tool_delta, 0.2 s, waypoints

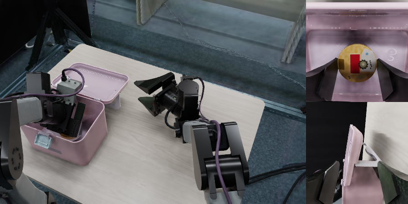R -38 675 685, -64 8 76, 12 99 0, 68. L -259 730 579, 24 77 59, 93 0 -37, 69. Camera 771, 0 73 68, 100 0 0

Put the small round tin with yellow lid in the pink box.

R500500500500500500499 L489501512500500500515
